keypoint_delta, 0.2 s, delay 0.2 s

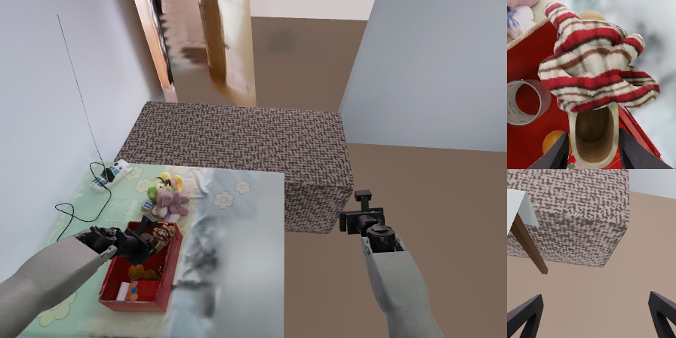R 350 761 423, 8 65 76, 99 -14 2, 89. L -340 804 314, 24 93 29, 81 -3 -59, 41. Base. Camera 995, 0 78 63, 100 0 0

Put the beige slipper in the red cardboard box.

R500500500 L445519502490502512496499501 B500500500
